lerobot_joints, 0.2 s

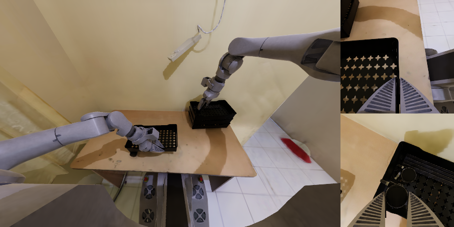R joints 29 -43 -104 -74 106 -70 -5, 472 -213 216, 20 14 -97, 47 -88 -3, 46. L joints 59 74 37 -137 -19 37 -46, 194 75 101, 7 -55 -83, -100 1 -10, 6. Base. Camera -108 24 670, 75 0 -67, 0 -100 0
{"right_j1.pos": 29.3, "right_j2.pos": -43.1, "right_j3.pos": -104.3, "right_j4.pos": -74.3, "right_j5.pos": 105.6, "right_j6.pos": -69.9, "right_j7.pos": -5.2, "right_grip.pos": 38, "left_j1.pos": 58.7, "left_j2.pos": 73.8, "left_j3.pos": 36.9, "left_j4.pos": -137.4, "left_j5.pos": -19.1, "left_j6.pos": 37.3, "left_j7.pos": -45.6, "left_grip.pos": 5, "forward.pos": 0.0, "left.pos": 0.0, "turn_left.pos": 0.0}

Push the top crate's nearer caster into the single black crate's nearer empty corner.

{"right_j1.pos": 31.8, "right_j2.pos": -46.2, "right_j3.pos": -106.2, "right_j4.pos": -77.3, "right_j5.pos": 108.0, "right_j6.pos": -69.9, "right_j7.pos": -0.6, "right_grip.pos": 20, "left_j1.pos": 64.0, "left_j2.pos": 76.2, "left_j3.pos": 29.0, "left_j4.pos": -130.1, "left_j5.pos": -25.1, "left_j6.pos": 23.3, "left_j7.pos": -47.6, "left_grip.pos": 0, "forward.pos": -0.1, "left.pos": 0.0, "turn_left.pos": 0.0}
